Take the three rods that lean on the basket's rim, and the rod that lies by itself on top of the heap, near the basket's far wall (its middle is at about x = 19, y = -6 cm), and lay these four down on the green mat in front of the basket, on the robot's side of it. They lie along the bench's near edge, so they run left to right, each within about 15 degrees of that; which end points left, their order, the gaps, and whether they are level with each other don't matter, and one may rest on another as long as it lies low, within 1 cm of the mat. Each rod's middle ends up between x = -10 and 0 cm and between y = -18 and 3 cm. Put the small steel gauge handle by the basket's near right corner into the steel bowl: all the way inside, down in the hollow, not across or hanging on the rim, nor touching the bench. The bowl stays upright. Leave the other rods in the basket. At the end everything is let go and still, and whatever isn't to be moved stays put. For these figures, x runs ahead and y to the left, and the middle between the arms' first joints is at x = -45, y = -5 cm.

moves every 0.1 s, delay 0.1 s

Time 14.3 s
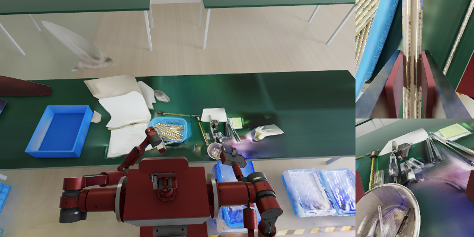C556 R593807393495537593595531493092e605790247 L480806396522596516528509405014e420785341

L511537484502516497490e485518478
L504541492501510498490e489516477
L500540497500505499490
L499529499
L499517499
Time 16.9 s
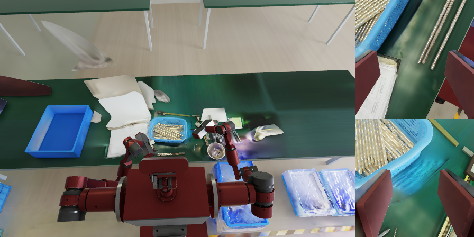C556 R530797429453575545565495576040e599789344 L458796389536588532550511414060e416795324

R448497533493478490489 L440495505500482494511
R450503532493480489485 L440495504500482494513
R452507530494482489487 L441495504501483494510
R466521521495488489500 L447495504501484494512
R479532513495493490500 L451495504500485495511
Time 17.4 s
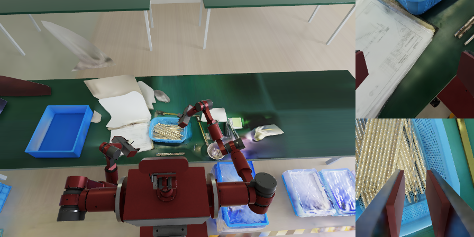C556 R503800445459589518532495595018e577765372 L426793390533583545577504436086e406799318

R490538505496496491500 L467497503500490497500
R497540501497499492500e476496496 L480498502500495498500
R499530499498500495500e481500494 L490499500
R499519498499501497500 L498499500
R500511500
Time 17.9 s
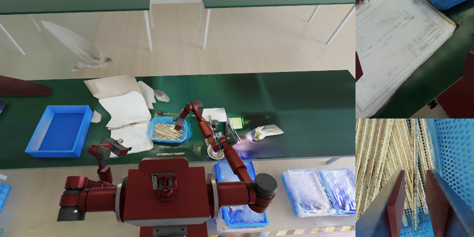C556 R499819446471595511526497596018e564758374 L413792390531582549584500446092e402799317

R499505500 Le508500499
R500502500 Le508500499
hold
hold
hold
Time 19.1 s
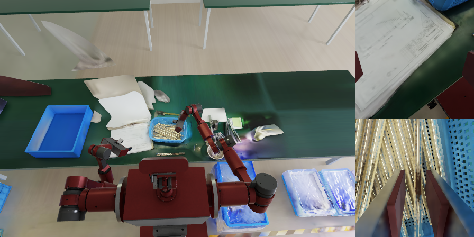C556 R499824446471595511526496596018e564760372 L413792390531582549584500446092e403799318

hold
Re495501498
Re495500498
hold
hold
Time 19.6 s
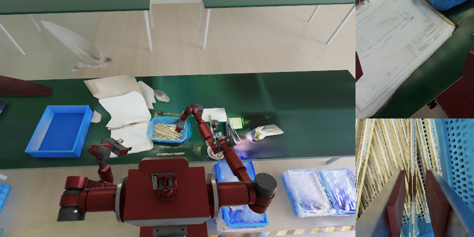C556 R501825447472595512527496596017e564760372 L413792390531582549584500446092e403799318

hold
R500500500500500500483
R500501499500500500483
R500501500500500500494
R500500500500499500494
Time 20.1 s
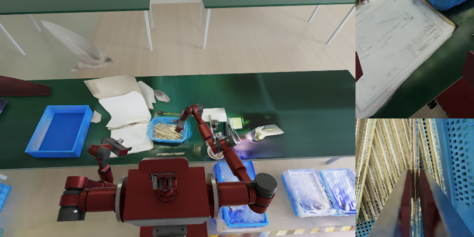C556 R501825446472595512527496596007e564761372 L413792390531582549584500446092e403799318

R500500500500500500494
hold
hold
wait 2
R500492500500500501494
R499484499501499502494
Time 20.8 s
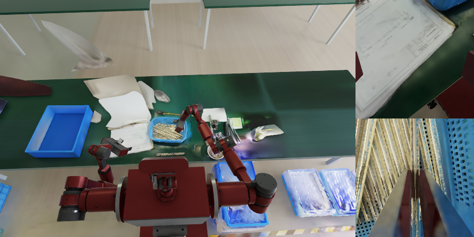C556 R501825446472595511526496596007e564761372 L413792390531582549584500446092e403799318

R499466498502500505494
R499451498502500507494
R499450492503498507494
R499451486503498506494
R499471468504494502494e498519484
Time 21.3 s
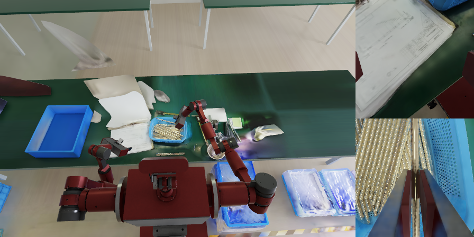C556 R499804443462591514524496597007e568764370 L413792390531582549584500446092e403799318

R498490452505491498494e495530474
R498502442504490495494
R497507438505489493494
R498513438505489494494
R498517440504489494494
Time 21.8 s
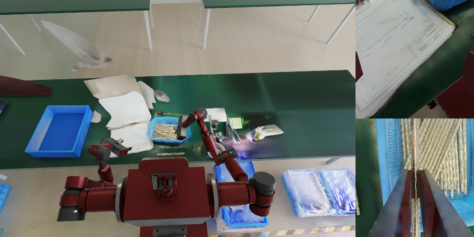C556 R499800415464592516506486599007e569778358 L413792390531582549584500446092e403799318

R498529456503492495494
R499540473502495497494
R500544487
R501545496
R501532499
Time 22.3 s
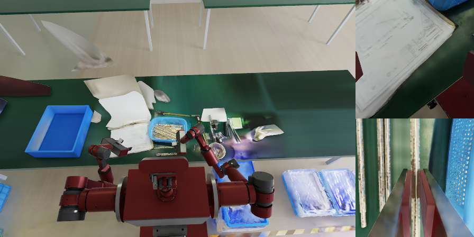C556 R499818398468593516495481598007e573789344 L413792390531582549584500446092e403799318

R500519500
R500509500
R500503500
hold
hold
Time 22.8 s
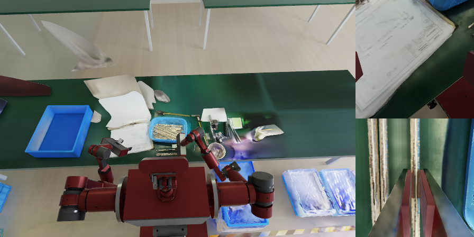C556 R499826398468593516495481598007e575792340 L413792390531582549584500446092e403799318

hold
hold
R500500501500500500514
R500500500500500500509
hold
hold
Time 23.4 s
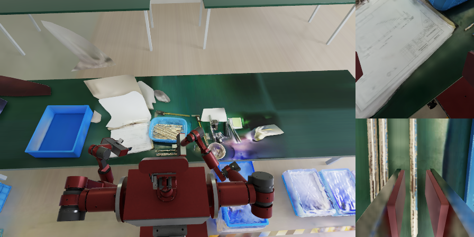C556 R499826398468593516495481598017e575792340 L413792390531582549584500446092e403799318

hold
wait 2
R501493500
R500487500
R504481500498510500500
R507476501496520500500
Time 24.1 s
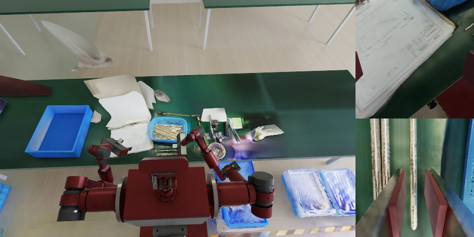C556 R501824398470594516498483598016e575792341 L413792390531582549584500446092e403799318

R512480501494526499500
R516486500493531499500
R519492500493532499508
R522495501493532499508
R523498501493532499500
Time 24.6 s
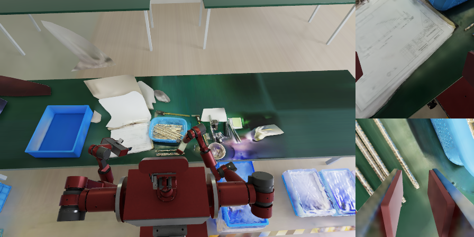C556 R509815399482597518551493586023e567790340 L413792390531582549584500446092e403799318

R523500500493532499500
R523500500492532499500
R523500501492531500500
R523500501493531499500
R523500500493532499500
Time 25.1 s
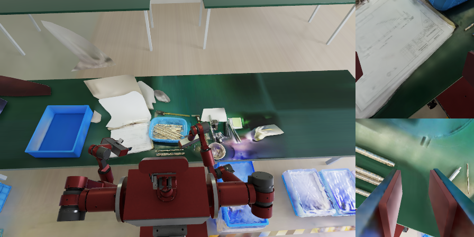C556 R522815400494599512592501540024e562788339 L413792390531582549584500446092e403799318

R523501500493532499500
R523502500492532499500
R518507501494524500500
R513512501496517500500
R507514500498509499500
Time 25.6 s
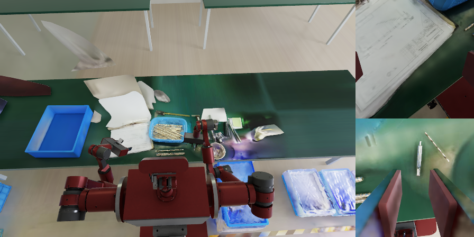C556 R534817401499600502599501486024e559787340 L413792390531582549584500446092e403799318

R502514500
R500510499
R500505499
R500502500
hold
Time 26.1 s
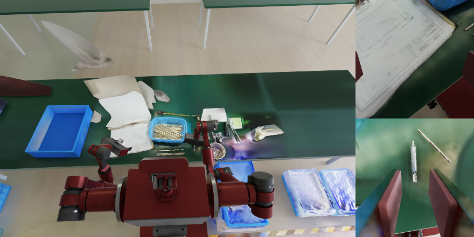C556 R535822401500600500598500481024e559788338 L413792390531582549584500446092e403799318

hold
hold
R500504501500498501491
R500508503500496501491
R500510502499497500500
R500512501
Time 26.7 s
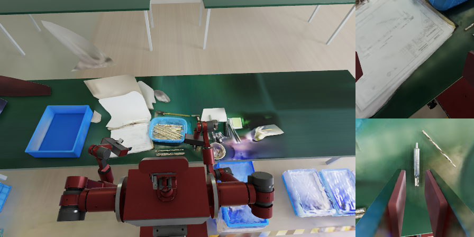C556 R534824401499600500599501484017e560788337 L413792390531582549584500446092e403799318

R500511500
R500509500
R500505500
R500502500
hold
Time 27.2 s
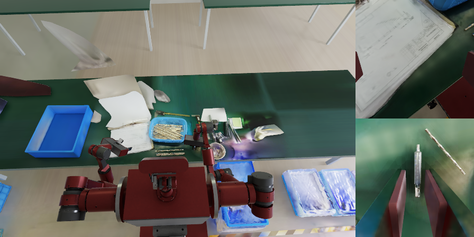C556 R534828402499600500599501485016e560789336 L413792390531582549584500446092e403799318

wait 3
R500502500
R500504500
R500503499500500500484
R500501500500500500484
hold
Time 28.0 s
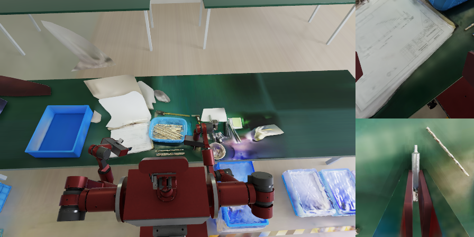C556 R534830401499600499599501485005e560789336 L413792390531582549584500446092e403799318

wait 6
R500492500
R500485500
R501471500
R501460500
R516465495501501500497
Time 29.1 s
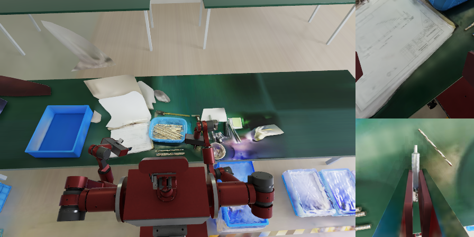C556 R535821401500600499599500485004e561788338 L413792390531582549584500446092e403799318

R531474491
R547488486500502499497
R557497483
R560500482500502500497
R559500483
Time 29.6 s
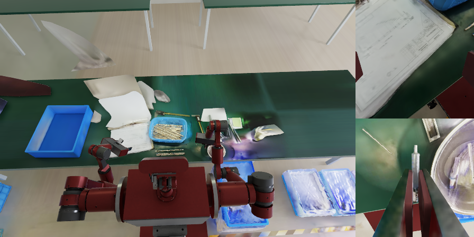C556 R556811396500600500599500483004e572790340 L413792390531582549584500446092e403799318

R547504486
R535507489500502499497
R519510494
R505512499
R500507500
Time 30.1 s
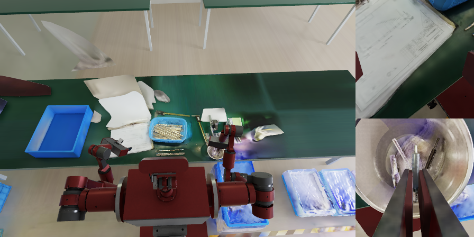C556 R575814391500600500598500480004e586794335 L413792390531582549584500446092e403799318

R500502499
hold
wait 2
R500508501
R501515502
R501519500
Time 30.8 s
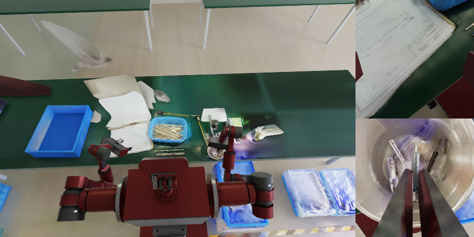C556 R576818391500600501598500481004e586796333 L413792390531582549584500446092e403799318

R500522500
R499520500
R500516499
R500509499
R500503500
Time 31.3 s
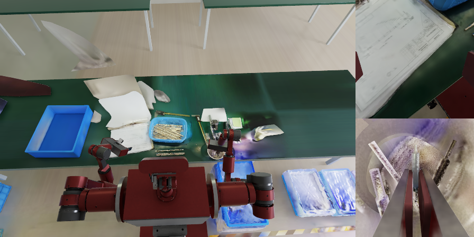C556 R576827392500600501598500481005e586798328 L413792390531582549584500446092e403799318

hold
hold
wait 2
R500500500499500501514
R500500500499500501509
hold
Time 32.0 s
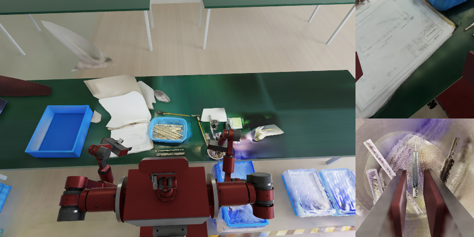C556 R576828391500600500598500481015e586798327 L413792390531582549584500446092e403799318

hold
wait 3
R500493500
R500486500
R500471500502499499505
R500456501504498499505
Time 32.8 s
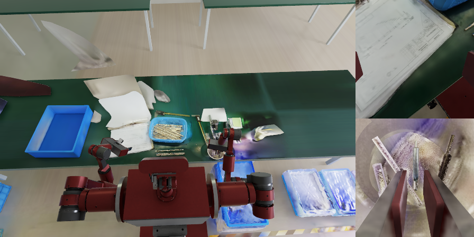C556 R576824391499600499598500481016e586797330 L413792390531582549584500446092e403799318

R505452502510497498530
R509452502515496498529
R523465502515495498530
R536477502515495497524
R529487501510498498513
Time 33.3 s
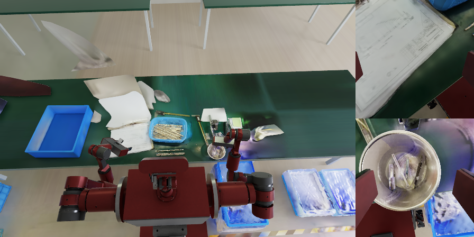C556 R583801393501598522599501489070e591794336 L413792390531582549584500446092e403799318

R518493500506499499508
R509497500503499499500
R502500500
hold
hold
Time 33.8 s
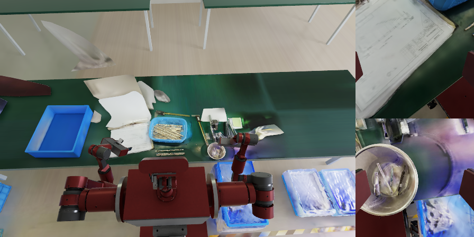C556 R589798393502595530600501490080e598795333 L413792390531582549584500446092e403799318

hold
hold
hold
hold
hold
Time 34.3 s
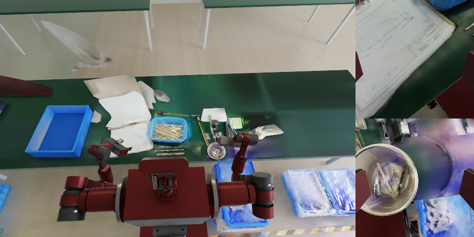C556 R589798393502595530600501490080e598795333 L413792390531582549584500446092e403799318

hold
hold
hold
hold
hold
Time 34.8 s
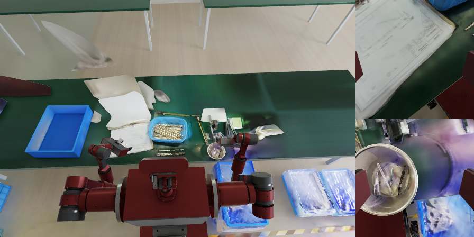C556 R589798393502595530600501490080e598795333 L413792390531582549584500446092e403799318

done
